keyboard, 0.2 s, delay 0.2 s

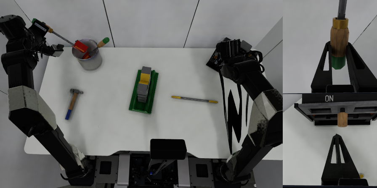R 364 656 419, 37 71 60, 79 10 -61, 0. L -403 519 513, -10 37 92, -72 61 -33, 23. Camera 824, -2 92 39, 100 2 0

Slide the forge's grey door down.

R> d4 f1 w3 l1 L> x23
